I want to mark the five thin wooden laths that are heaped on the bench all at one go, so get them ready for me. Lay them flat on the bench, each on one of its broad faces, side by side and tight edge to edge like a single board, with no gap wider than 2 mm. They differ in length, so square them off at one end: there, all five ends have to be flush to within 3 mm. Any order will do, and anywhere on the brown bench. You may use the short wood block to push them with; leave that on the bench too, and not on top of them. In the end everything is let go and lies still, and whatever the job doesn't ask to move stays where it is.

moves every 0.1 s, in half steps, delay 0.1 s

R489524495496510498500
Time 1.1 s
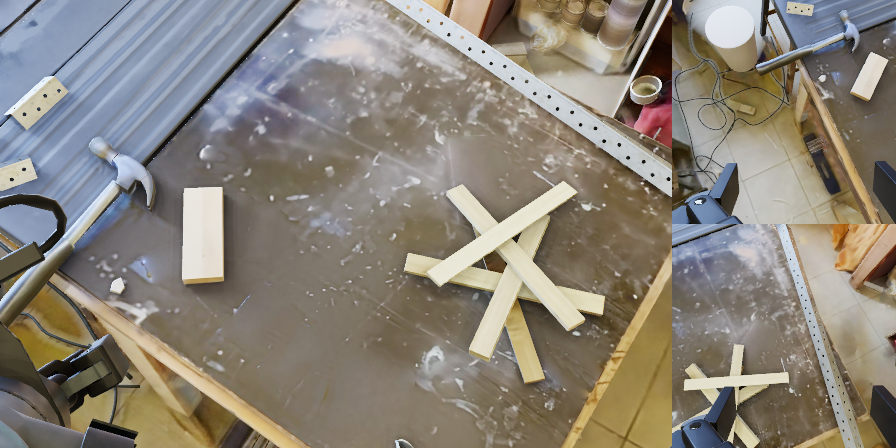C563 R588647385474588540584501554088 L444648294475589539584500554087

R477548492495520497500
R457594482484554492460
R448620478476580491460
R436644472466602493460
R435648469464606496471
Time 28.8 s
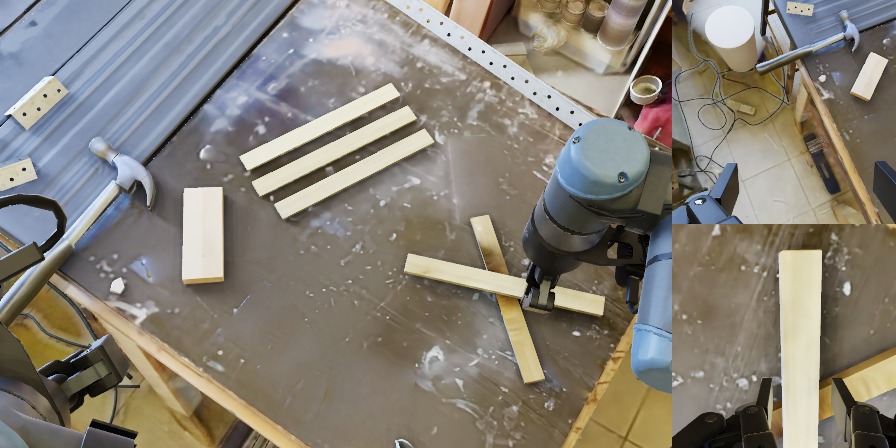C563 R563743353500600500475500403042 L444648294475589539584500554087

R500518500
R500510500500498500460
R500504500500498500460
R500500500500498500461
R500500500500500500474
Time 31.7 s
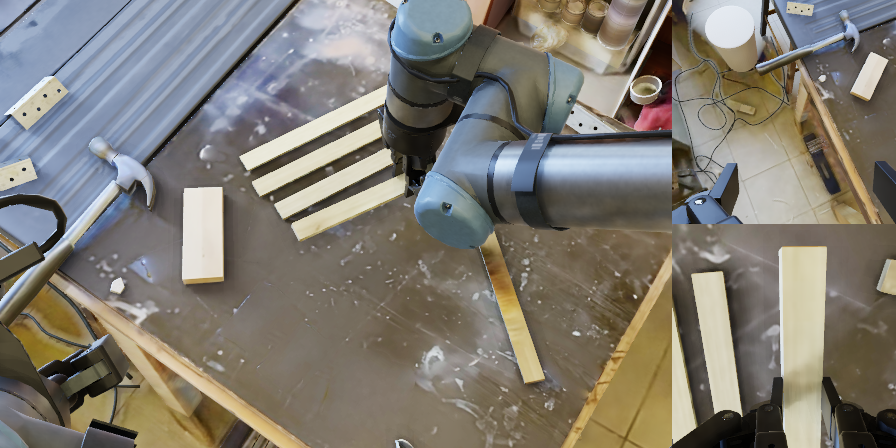C563 R521739391500600500549500413026 L444648294475589539584500554087

R490546511
R495536506
R499524502
R500520500
R500510500
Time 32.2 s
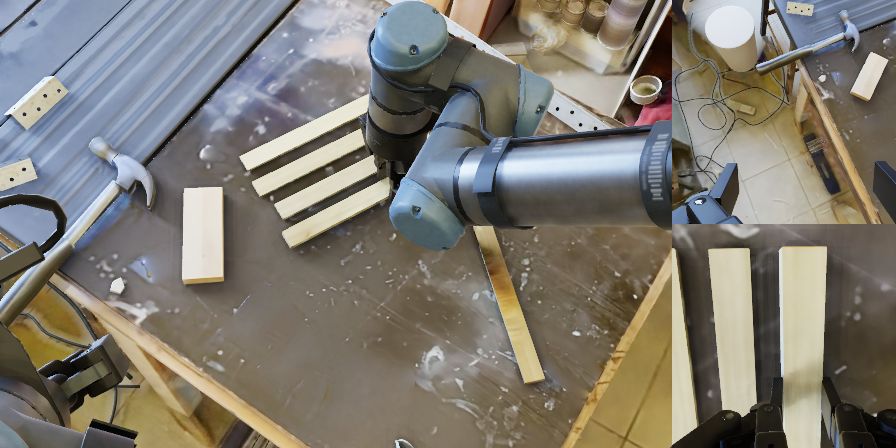C563 R520747392500600500550500413026 L444648294475589539584500554087

R500504500
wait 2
R502500501
hold
R502500501500500500514
R502500501500500500505
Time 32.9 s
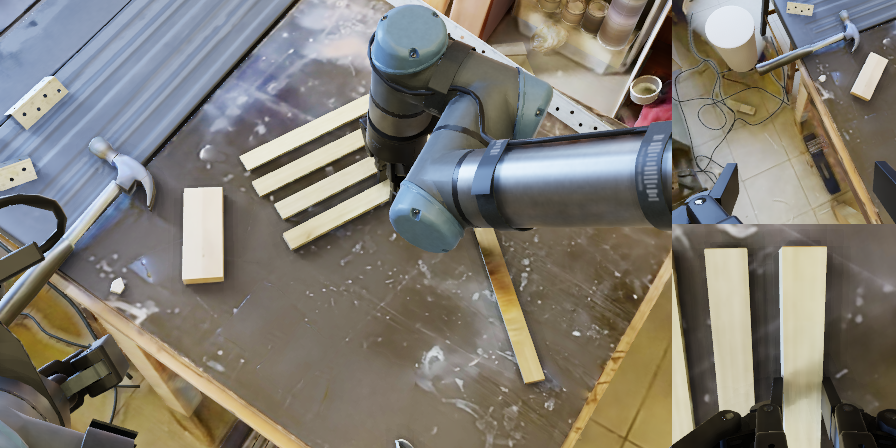C563 R520747392500600500550500413026 L444648294475589539584500554087

R502500501500500500505
hold
R500476500
R500452500
R511418485500532500510
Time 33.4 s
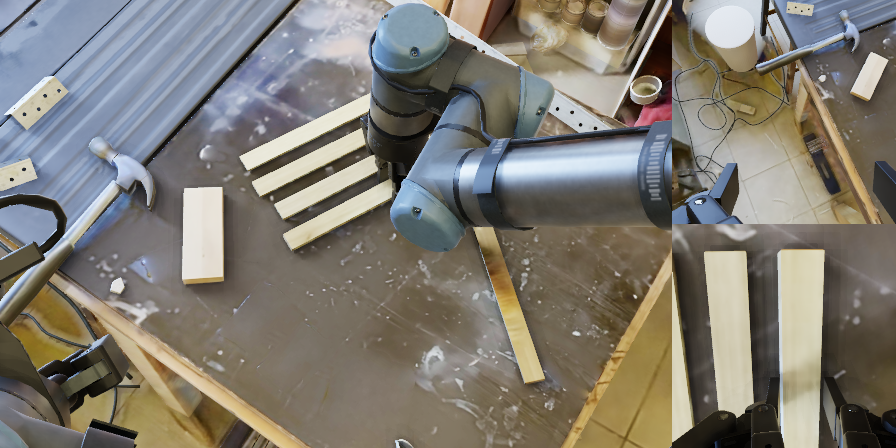C563 R520744392500600500550499413031 L444648294475589539584500554087

R523402471502562501510
R544406443502598501509
R555424429500608500500
R568446415500618500500
R570456411500618500500
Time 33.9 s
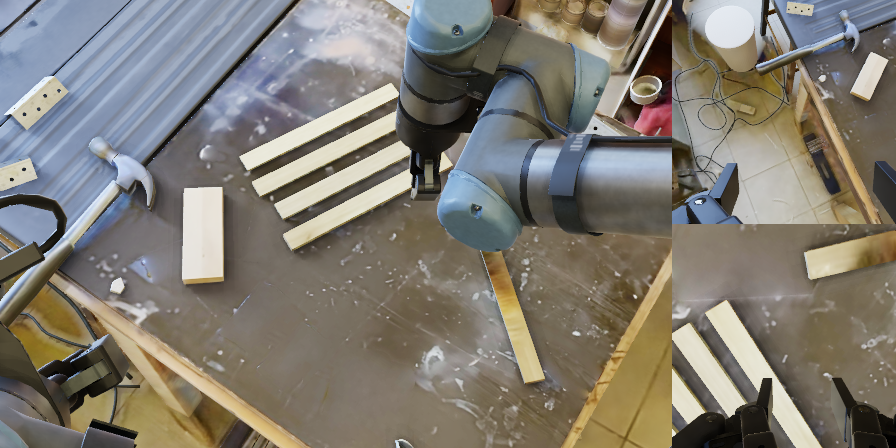C563 R530725380500600500482500402041 L444648294475589539584500554087

R575468407500618500500
R574472404500618500500
R574476404500616500500
R573478406500616500500
R560482424500584500500
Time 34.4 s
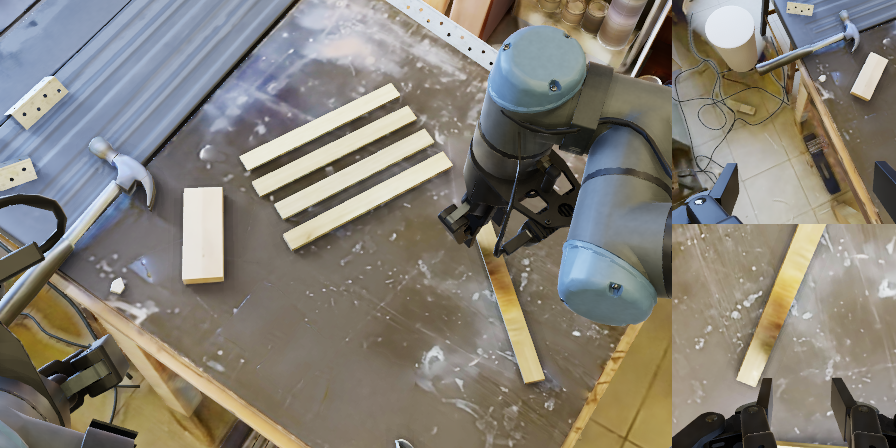C563 R547719358500600500410500457041 L444648294475589539584500554087

R547486438499554502500
R524492467500520500500
R511498485500508500500
hold
hold
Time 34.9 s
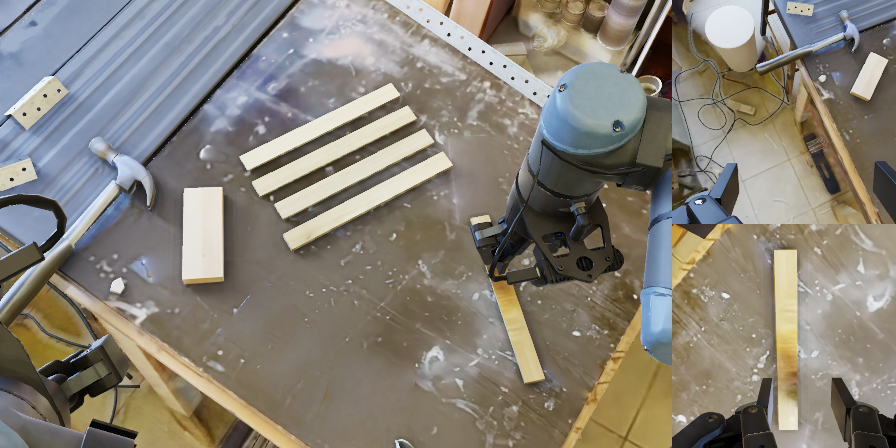C563 R553717351500600500402500479041 L444648294475589539584500554087

hold
hold
R505526494
R510550487
R517592482
R518614480
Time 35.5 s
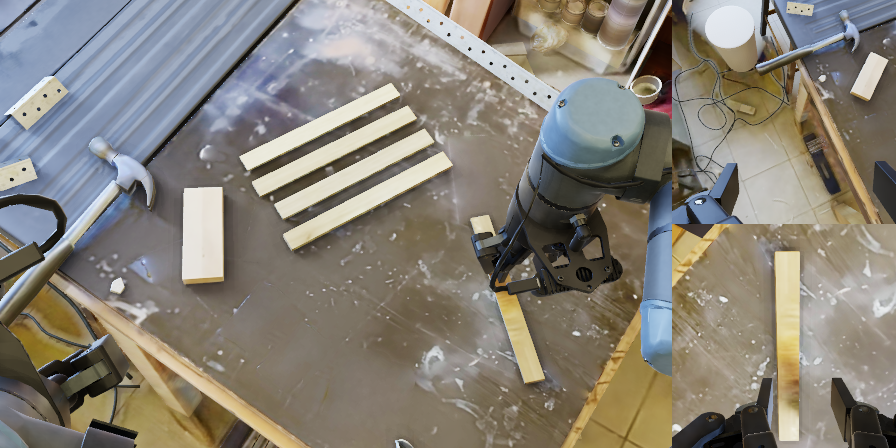C563 R555725349500600500402500479041 L444648294475589539584500554087

R516614485
R509598491
R504568497
R503552499
R500530500
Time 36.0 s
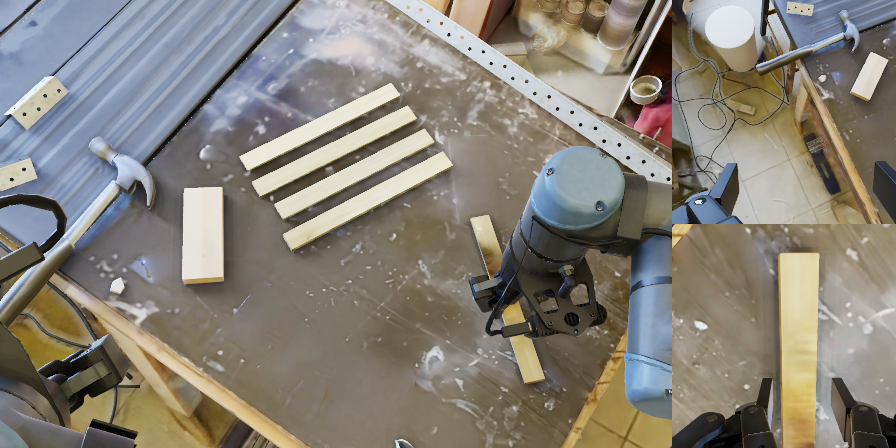C563 R556745347500600500402500479041 L444648294475589539584500554087

R500524500
R503512499500500500460
R503506499500500500460
R503500499500500500461
R500500500500500500474
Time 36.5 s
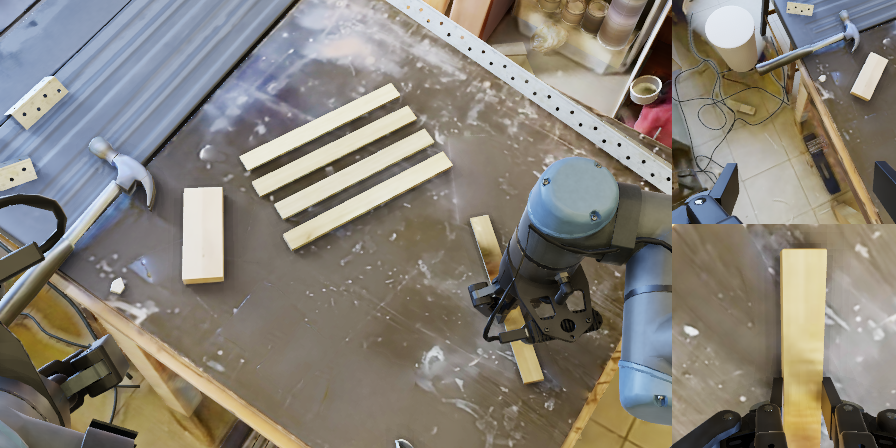C563 R557748347500600500402500479026 L444648294475589539584500554087

R500500500500500500474
R500500500500500500474
R500486500
R500474500
R497450501
R497436501
R497452501
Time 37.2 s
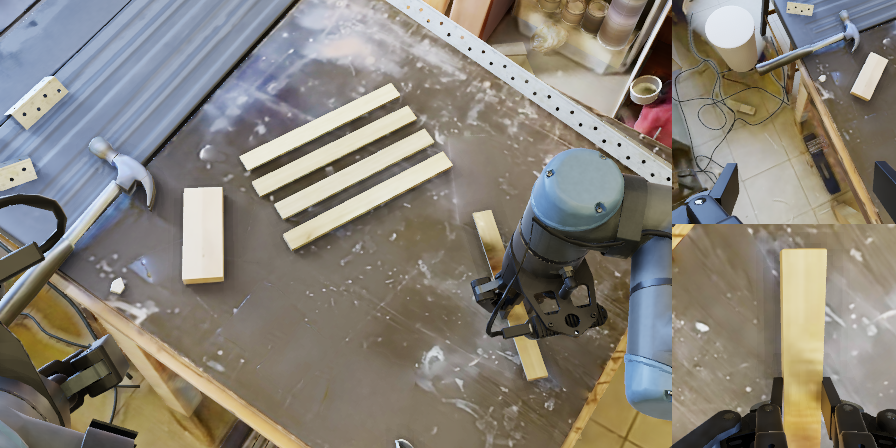C563 R557741347500600500402500479026 L444648294475589539584500554087

R498478499
hold
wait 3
R485492517500482500490
R471484533500464500490
R455482554500430500490
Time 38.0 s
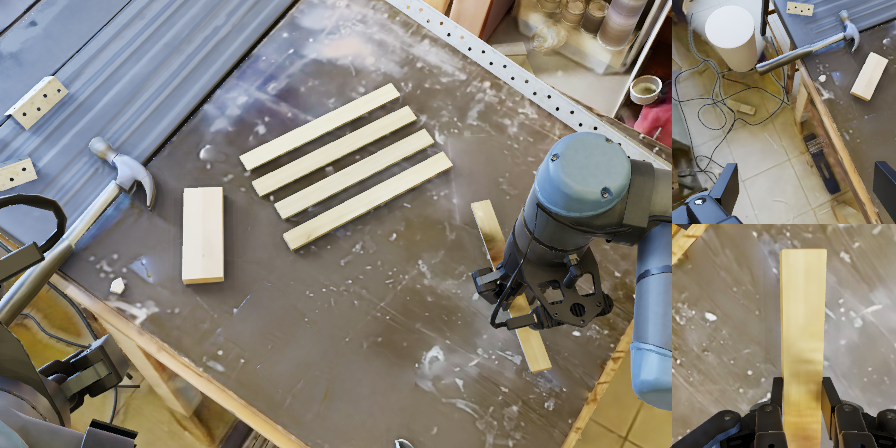C563 R554737350500600500405500469026 L444648294475589539584500554087

R450486560500408500490
R445492565500394500490
R444496564500394500490
R444500564500394500490
R443502566500394500490
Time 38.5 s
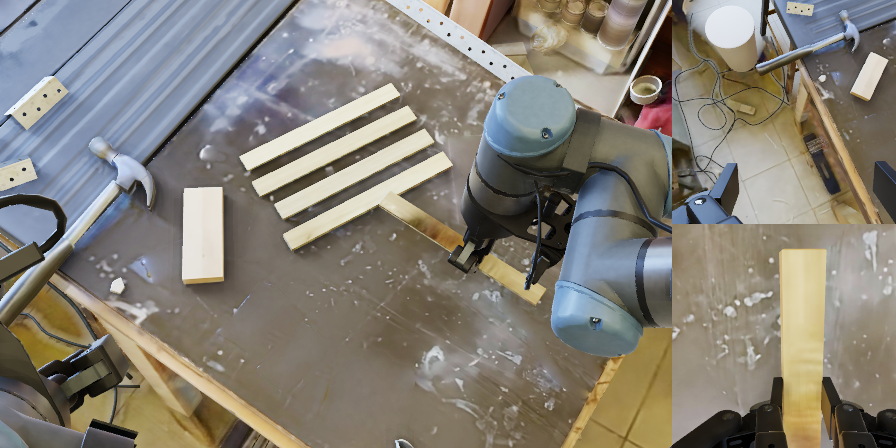C563 R542735364500600500455500411026 L444648294475589539584500554087

R445504565500396500490
R445506565500396500490
R445516565500396500490
R445526565500398500490
R458542547500432500490
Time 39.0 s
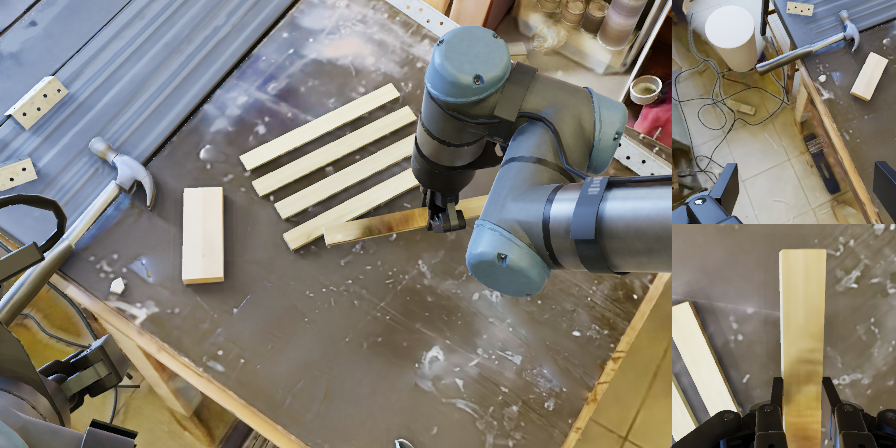C563 R529737378500600500536500407026 L444648294475589539584500554087

R472550531500466500490
R488548512500494500490
R495540506
R499528502
R503522499
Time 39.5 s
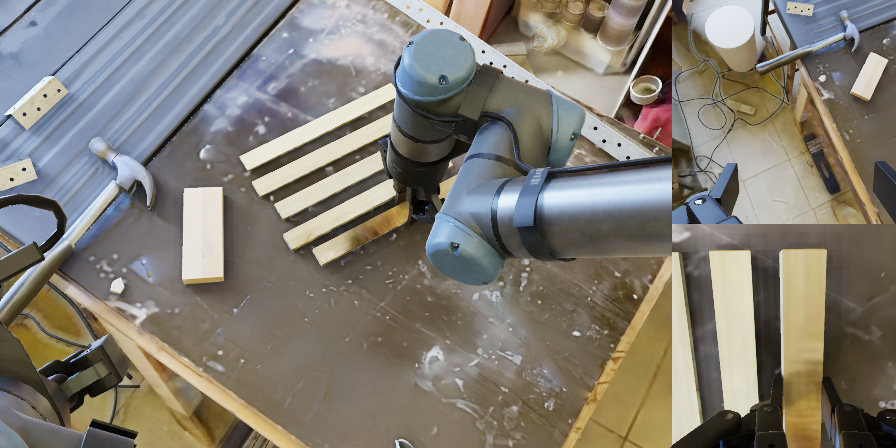C563 R525747382499600500549500413026 L444648294475589539584500554087

R502512501
R503506499
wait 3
R502502501
hold
R502502501500500500514
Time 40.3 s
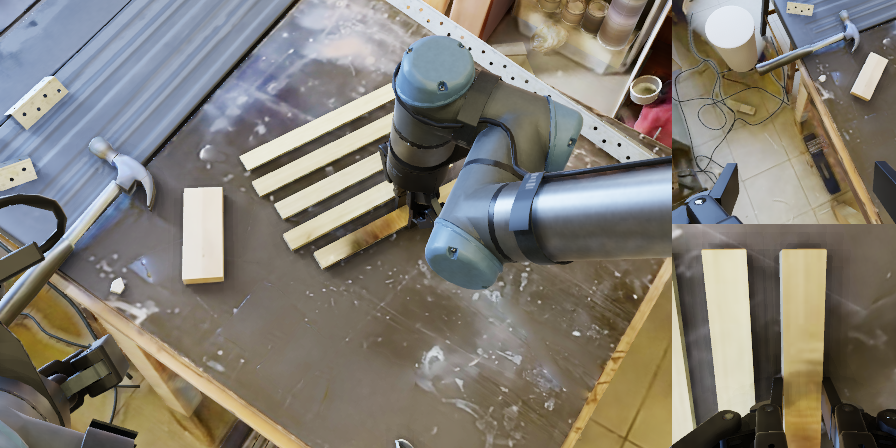C563 R526748382500600500549500413026 L444648294475589539584500554087

R502502501500500500505
R502500501500500500505
hold
R500480500500496500500
R500460500500492500500
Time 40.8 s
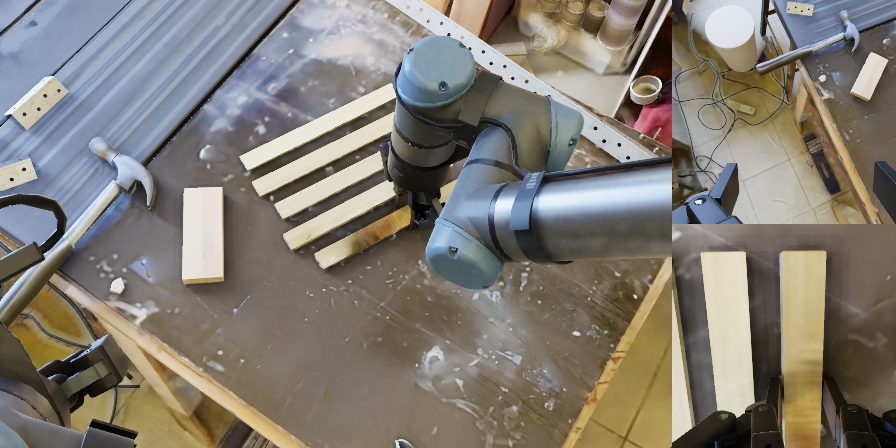C563 R526748382500600500550500413031 L444648294475589539584500554087

R496452489500450500540
R494462480500414500540
R491480467500386500540
R491490463502386501540
R491502458500386500530
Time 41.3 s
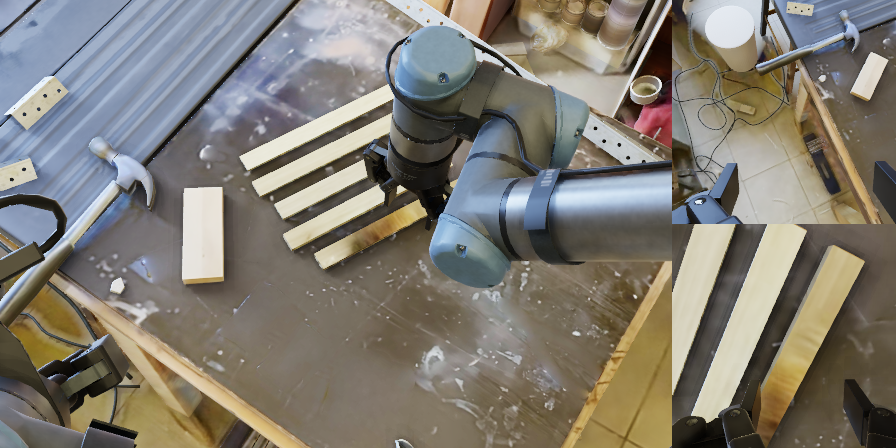C563 R525741377501600500591499459070 L444648294475589539584500554087

R492506461499386502518
R493516468499386502506
R495526473499386502500
R496538485500420500500
R499548493500454500500
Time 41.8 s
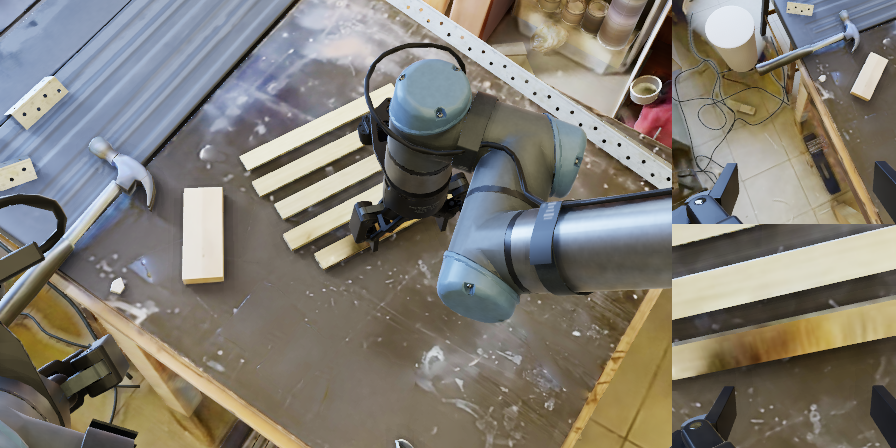C563 R524745371500600500590500544087 L444648294475589539584500554087

R499542497500486500500
R501532498500494500500
R494516508
R489508519
R480500533
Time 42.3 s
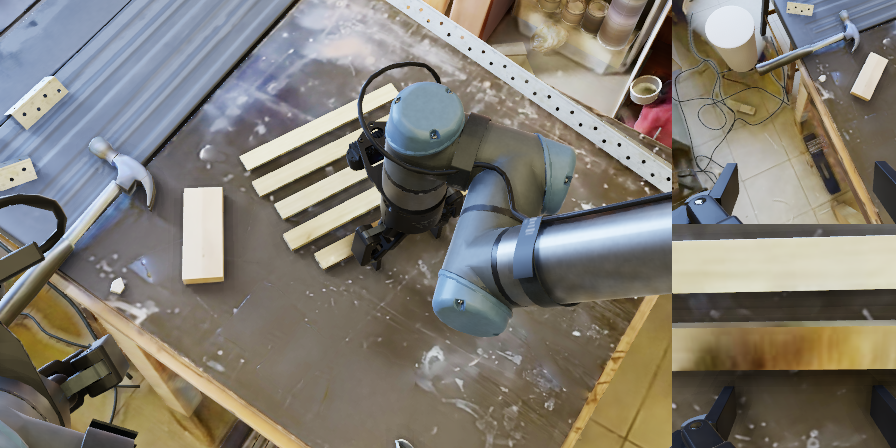C563 R523752372500600500587500549087 L444648294475589539584500554087

R478500538
R475500544
R475500544
R475498544
R476498542
